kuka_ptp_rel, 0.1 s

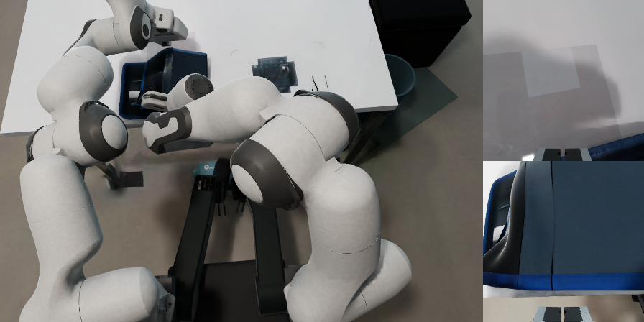R joints 22 31 16 -120 26 179 61, 543 135 78, 32 40 -86, -6 -90 -43, 2. L joints 11 63 -26 -59 10 128 51, 811 160 76, 16 -26 -95, -21 -95 22, 3. Camera 2 -49 983, 37 -2 -93, -8 -100 -1

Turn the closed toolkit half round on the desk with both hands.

R: PTP_REL {A1 -0.23, A2 0.52, A3 0.24, A4 0.15, A5 -0.11, A6 0.36, A7 -0.09}
R: GRIP(0.0)
L: PTP_REL {A1 0.06, A2 -0.09, A3 -0.07, A4 -0.15, A5 0.05, A6 0.12, A7 0.03}
L: GRIP(0.0)
